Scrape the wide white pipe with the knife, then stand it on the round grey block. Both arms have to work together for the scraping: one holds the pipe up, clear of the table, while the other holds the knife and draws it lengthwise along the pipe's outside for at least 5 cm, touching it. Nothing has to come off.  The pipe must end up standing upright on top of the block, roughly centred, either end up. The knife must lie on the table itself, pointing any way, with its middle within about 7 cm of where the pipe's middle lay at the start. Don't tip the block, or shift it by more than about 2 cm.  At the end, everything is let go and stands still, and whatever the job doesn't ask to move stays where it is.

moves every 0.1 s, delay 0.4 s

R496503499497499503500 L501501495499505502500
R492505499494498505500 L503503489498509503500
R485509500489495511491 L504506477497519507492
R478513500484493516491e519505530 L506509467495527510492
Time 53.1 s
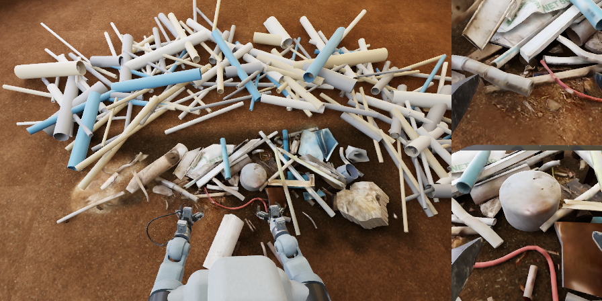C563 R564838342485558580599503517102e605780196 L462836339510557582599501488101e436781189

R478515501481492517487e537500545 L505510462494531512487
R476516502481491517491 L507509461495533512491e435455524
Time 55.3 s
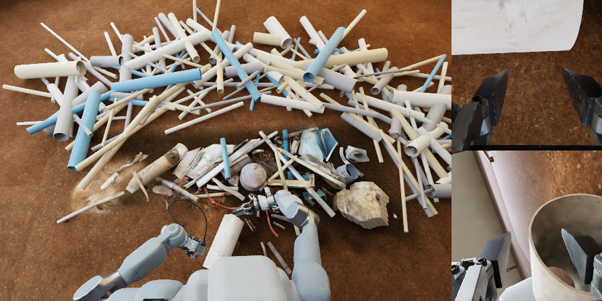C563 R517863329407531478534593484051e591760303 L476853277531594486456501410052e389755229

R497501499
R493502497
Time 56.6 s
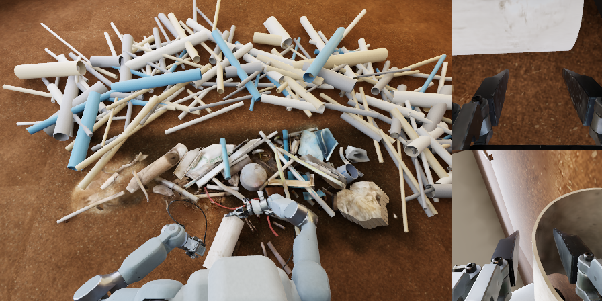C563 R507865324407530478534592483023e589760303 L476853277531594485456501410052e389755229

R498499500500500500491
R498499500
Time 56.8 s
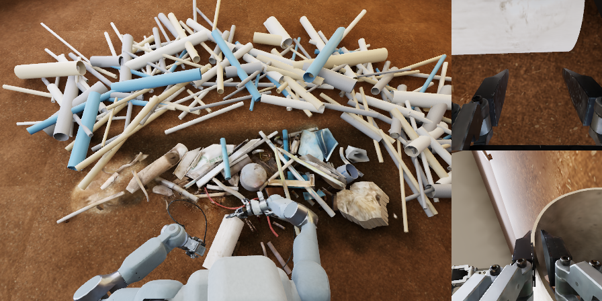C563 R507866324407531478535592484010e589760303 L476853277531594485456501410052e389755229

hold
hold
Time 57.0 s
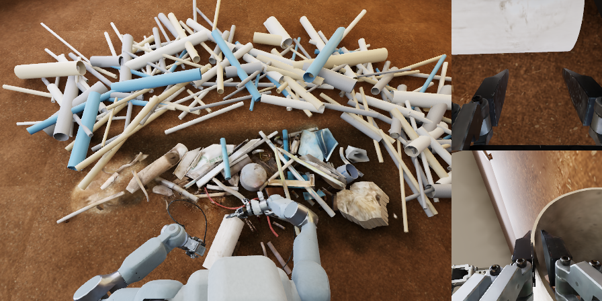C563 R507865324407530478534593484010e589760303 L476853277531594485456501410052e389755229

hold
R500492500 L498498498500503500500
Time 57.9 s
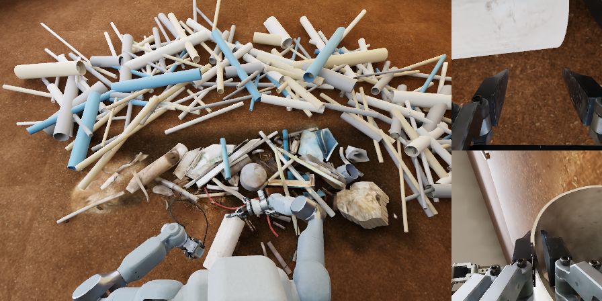C563 R507854325410538479540592494010e599742310 L473851275528594480442500418052e389754231

R492433501525491495492 L513502497501521500500
R492437503526491496492 L516504497500521500500
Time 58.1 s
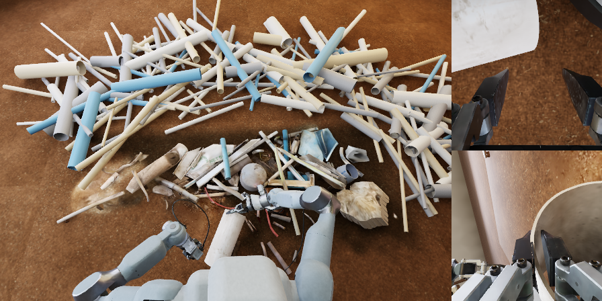C563 R507839326414547481545588512010e607724312 L473850273525594476430500428052e389754234

R496448504526491495492 L521508500500521500500e519515536
R498455505526491495492 L524511502500521500500e522513542
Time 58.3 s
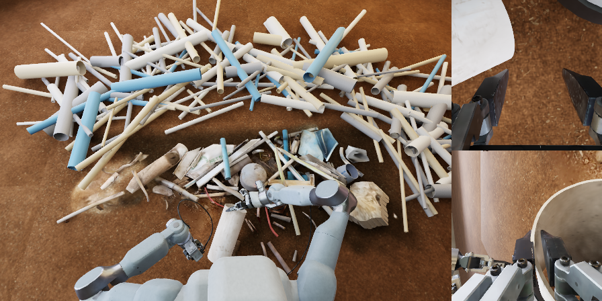C563 R507827326418555484549581531009e613710310 L474849272520594473420500440052e390756238

R499463507527492496492e518478479 L526516504500522501500
R500469509527492497493e519487479 L530519504500521501500
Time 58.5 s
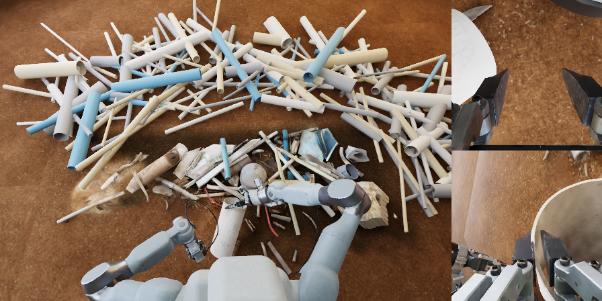C563 R506815328421560490549572549009e618699307 L477850271516594470411500454052e393760243

R499474511526492499493 L536524505499520500500e541518542
R498477512527491500493 L538528506499521500500e546512546
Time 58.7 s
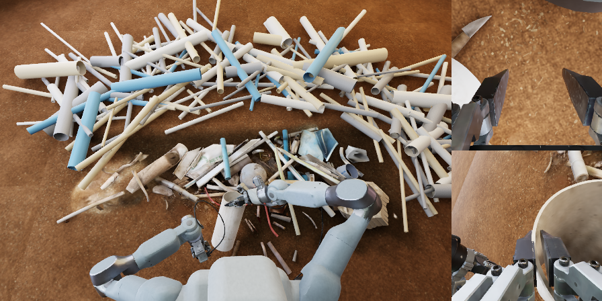C563 R506806330423564497547559565008e621692303 L483852271512594468405501468052e398764250

R501484514526492500493 L539533510500521501500
R502489514525493500493 L542537510501521502500
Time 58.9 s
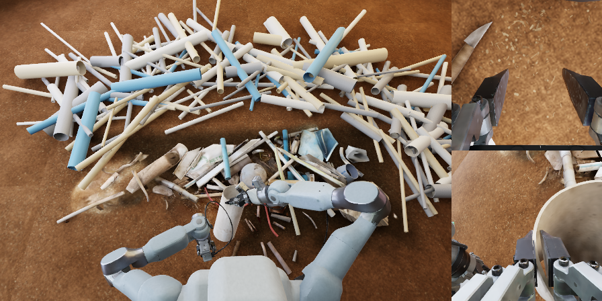C563 R506801332425566506544544578008e624688300 L489856272506594467401501483052e405768258

R501492511518496500493e508506494 L544542511500520502500e567509536
R501494508511498501493e508508495 L545545511500519501500e572502536
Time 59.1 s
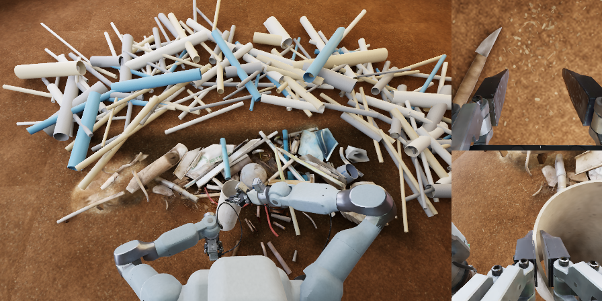C563 R506797335424563513538527589008e626687297 L498861274502594465400502499052e415772267

R499496504505499501493 L528535514501513502500
R499496503 L516525509501508503500
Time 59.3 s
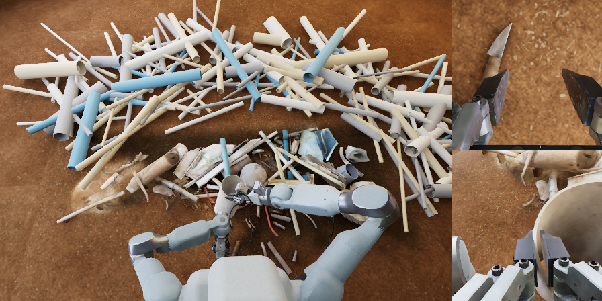C563 R506795338423560520532510594008e627686296 L507868276496594466401501514052e427775275

R499497503 L506513506500503502500e520495511
R499497503 L501505501e507494509
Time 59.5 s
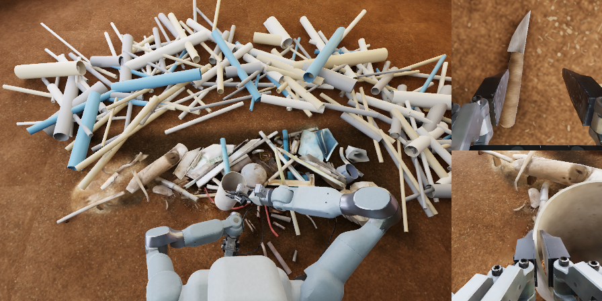C563 R506794339422558523530503595008e628687296 L518877278493594467404503529052e440777281

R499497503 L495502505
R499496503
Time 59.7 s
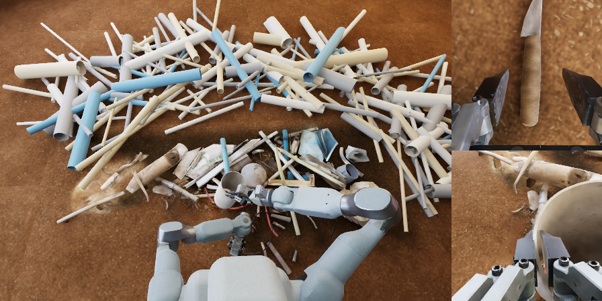C563 R506794339422558523530502595008e628688295 L522882280489594468406501535052e448776284

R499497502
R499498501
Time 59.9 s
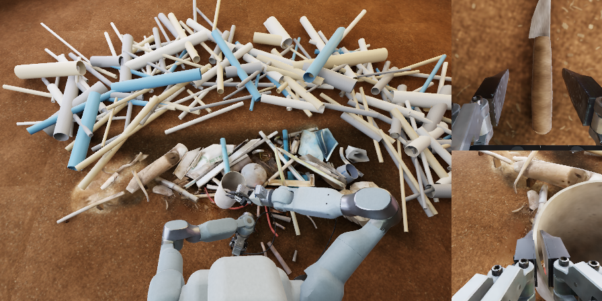C563 R506794339422558523530502595008e628688295 L523883281488594467406501535052e451776286

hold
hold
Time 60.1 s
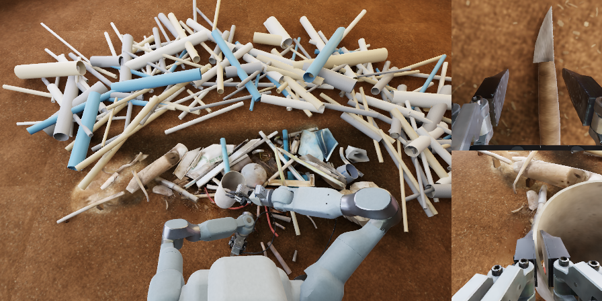C563 R506794340422558524530502595008e628688295 L522883281488594467406501535052e451775286

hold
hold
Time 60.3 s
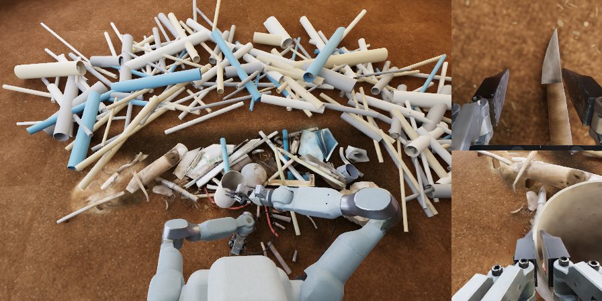C563 R506794340422558524530501595008e628688295 L522883281488594467406501535052e451775286

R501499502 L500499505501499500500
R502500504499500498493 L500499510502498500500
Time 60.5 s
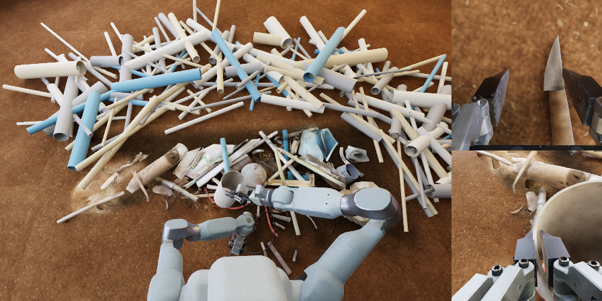C563 R506793340422557524530501595008e628688295 L522883281488594467406500535052e451775286

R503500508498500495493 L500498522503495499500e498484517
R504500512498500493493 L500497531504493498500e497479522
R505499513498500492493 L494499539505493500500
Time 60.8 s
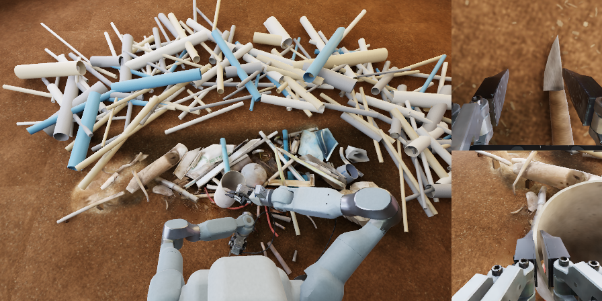C563 R506793340422557524530501595008e628687295 L522883281488594468406500535052e451775287

R506500513498500492493 L496500534504493500500
R504500510499500495493 L498506523503494499500
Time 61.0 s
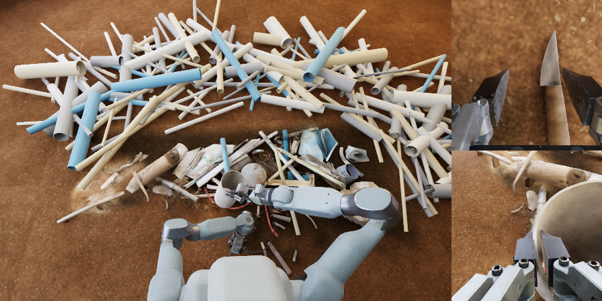C563 R507794341424560523530502595008e627686296 L523883284491594468405501531052e450773289

R502500508500500497493 L499511516502496499500e503495505
R502501504 L498517505501498500492e507498503
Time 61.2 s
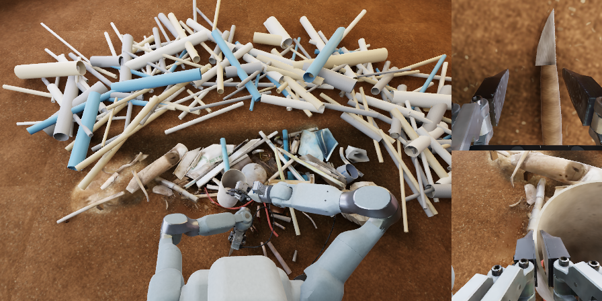C563 R508794343427565522530502595008e625684296 L521883292492596472404500527052e449770292

R501500502 L498519501501500501492
L499515497500500500494
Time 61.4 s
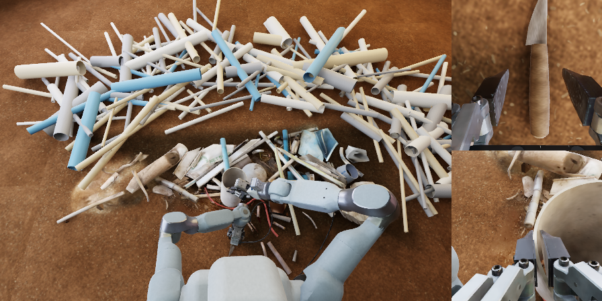C563 R508793345430568522530501595008e624682297 L521883298494596474403500523052e449769293

L500510496
L500505497499500500460
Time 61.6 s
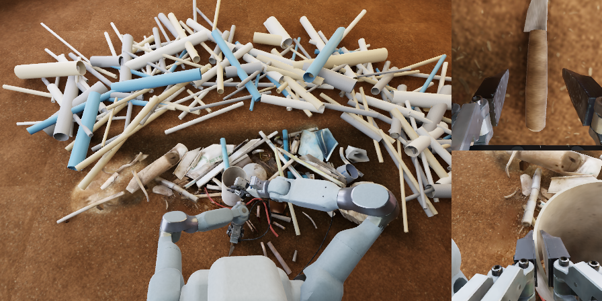C563 R508794346430569521530501595008e623681297 L521887299495597475402500521049e450769293

L500502497499500500460
L501500498499500500469
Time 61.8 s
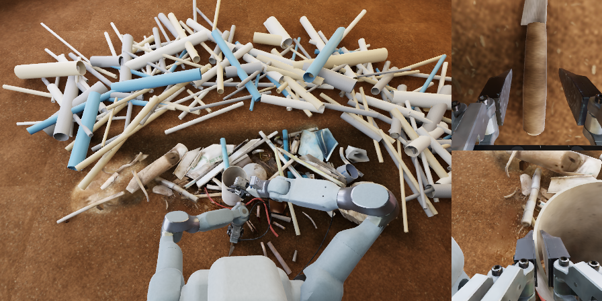C563 R508793346430569521530501595008e623681297 L521890299495597475402500521044e451769293

L501500498499500500479
L501500498500500500479
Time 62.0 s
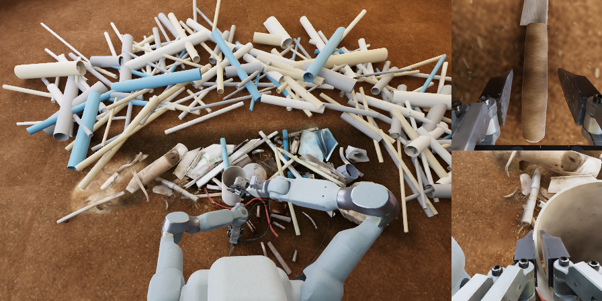C563 R509794346431569521530501595008e623681297 L520891299495597475402500520032e452769293

L501500498500500500479
L501500498
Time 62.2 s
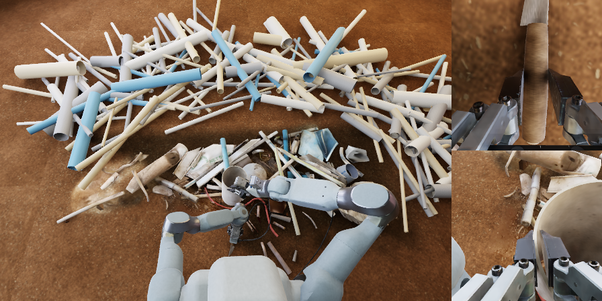C563 R509794346431569521530501595008e623681297 L520891299495597475402500520022e452770293

L501500498
L501500498
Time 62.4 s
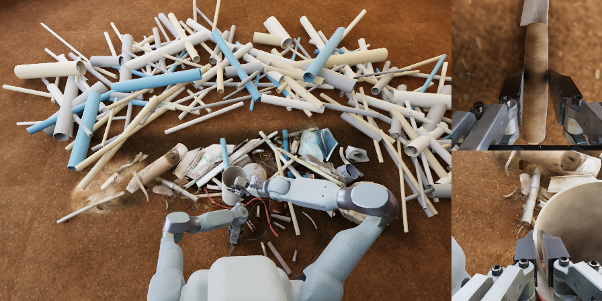C563 R509794346431569521530501595008e623681297 L520891299495597475402500520022e452770293

hold
hold
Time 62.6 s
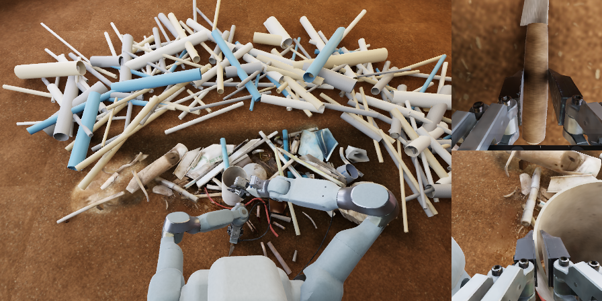C563 R509794346431569521530501595008e623681297 L520891299495597475402500520022e452770293

L500493497
L498486497
L495471501499489495490
L494459505498478490490
L490454514497471488490
L494452517496469486490
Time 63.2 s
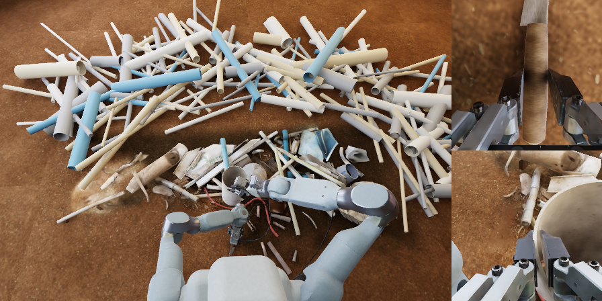C563 R509794346431569521530501595008e623681297 L520889296494596474402500520022e449769293

L491454526497468485490
L488456529497468485490
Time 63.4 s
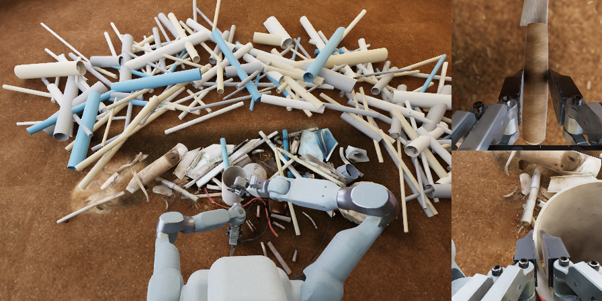C563 R509794346431569521530501595008e623681297 L518882297505596472400506504022e439767291

L487458533496467486490
L486459538496467487490
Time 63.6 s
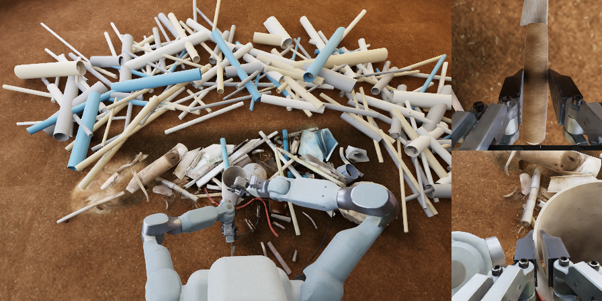C563 R509794346431569521530501595008e623681297 L516872300521594472403515481022e426764287

L485460541497468487490
L484460543497467486490
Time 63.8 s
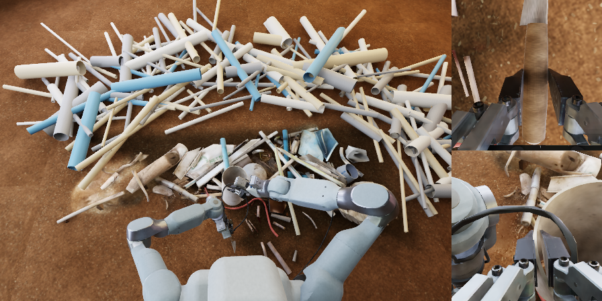C563 R509794346431569521530501595008e623681297 L514864305537590476413525458022e414760281

L483461543496467487490
L483461542496467487490
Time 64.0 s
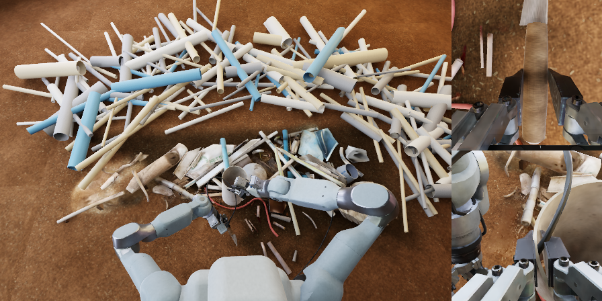C563 R509794346431569521530501595008e623681297 L511856312551585484429531437022e405757274

L484462540497470487490
L485463535497472488490e485495472
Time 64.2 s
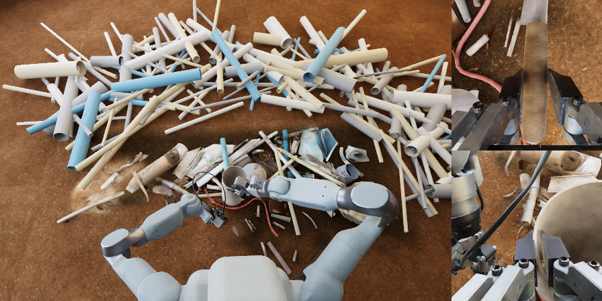C563 R509794346431569521530501595008e623681297 L508847321562579496449536421022e399754267

L489472525499484494490e492498484
L494481514500496498490
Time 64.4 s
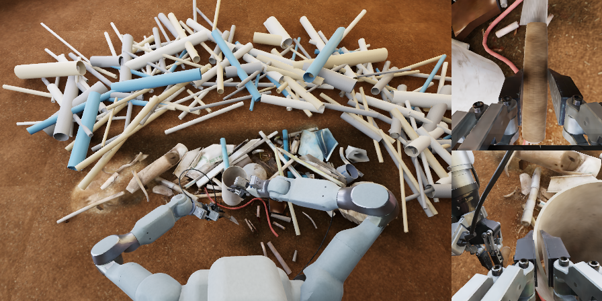C563 R509794346431569521530501595008e623681297 L505839329568572510474537411022e394752261

L498489509
L497495507
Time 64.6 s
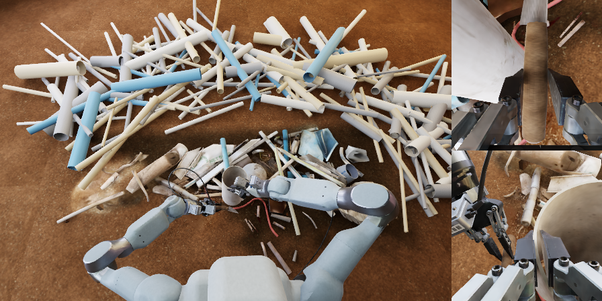C563 R509794346431569521530501595008e623681297 L501832337571566523497536407022e391750256

L497498504
L498499503
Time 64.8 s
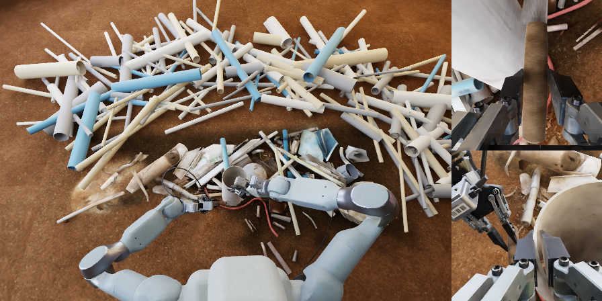C563 R509794346431569521530501595008e623681297 L500829339572565525500535406022e390750254

L498499503
L498498503
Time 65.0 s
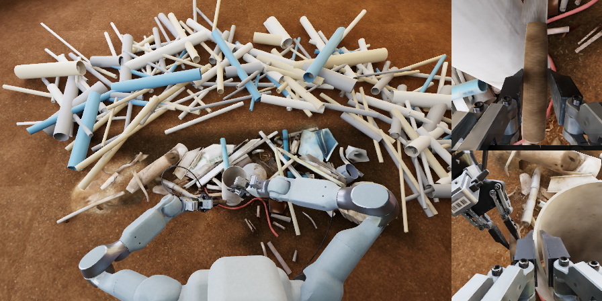C563 R509794346431569521530501595008e623681297 L500828339572565525500535406022e390750254

L498499503
L499499502
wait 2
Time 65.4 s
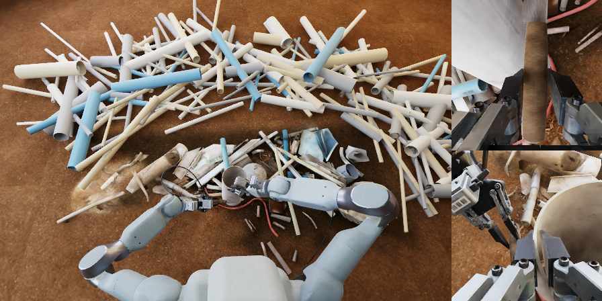C563 R509794346431569521530501595008e623681297 L500828340572565525501535406022e390750254

hold
L501501502
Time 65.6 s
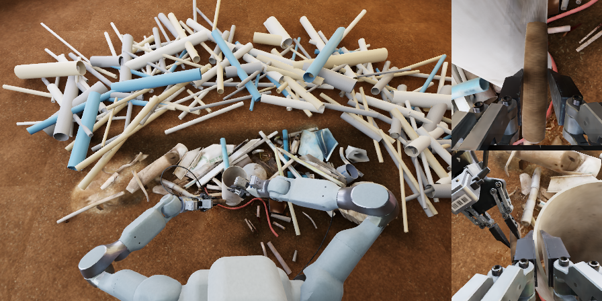C563 R509794346431569521530501595008e623681297 L499828340572565525501536407022e390750254

L501502503
L503506505
L504510507
L504517506
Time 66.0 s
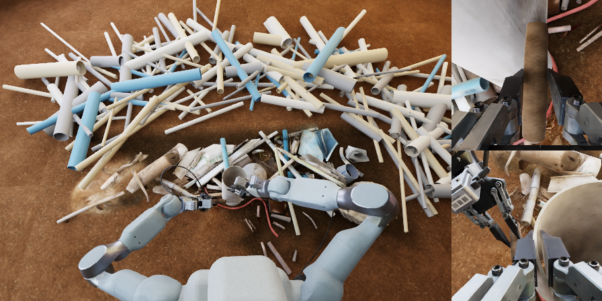C563 R509794346431569521530501595008e623681297 L499827340572565525501536407022e390750254

L502522504
L500528502
